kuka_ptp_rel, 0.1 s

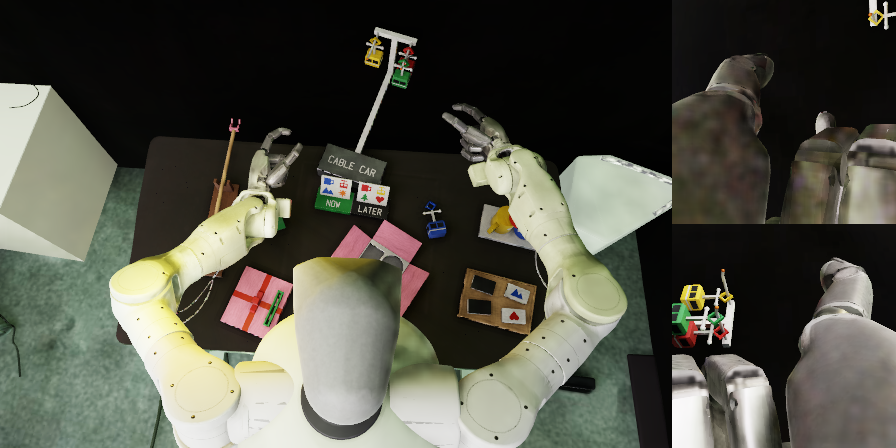R joints 79 -48 5 64 -6 0 -12, 658 -229 274, 45 89 -4, -62 34 70, 95, tips -45 -43 203, -47 -153 202, -15 -76 100, 4 -80 92, 22 -87 79. L joints 68 -42 -3 78 0 -32 29, 611 142 222, 58 -80 18, 79 48 -39, 52, tips -39 75 198, -38 138 198, -12 79 98, 5 80 91, 25 86 80. Camera 5 4 1310, 34 2 -94, 4 -100 -1

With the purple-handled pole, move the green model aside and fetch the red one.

L: GRIP(31.0)
L: SET_thumb({thumb_x 2.1, thumb_y 4.1, thumb_z -1.5})
L: SET_index({index_x 2.1, index_y -5.8, index_z -1.4})
